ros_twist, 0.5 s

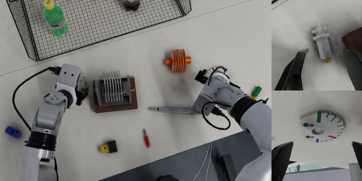R 362 -267 45, 38 -33 -86, 66 75 0, 81. L 415 135 36, 55 -30 -78, -46 -89 1, 45. Camera 87 22 917, 31 -5 -95, -17 -99 0

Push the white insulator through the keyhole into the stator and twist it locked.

right_twist: {linear: {x: 0.000, y: 0.000, z: 0.000}, angular: {x: 0.00, y: 0.00, z: 0.00}}
right_gripper: {position: 0.082}
left_twist: {linear: {x: 0.013, y: -0.008, z: -0.021}, angular: {x: 0.02, y: 0.01, z: 0.00}}
left_gripper: {position: 0.045}
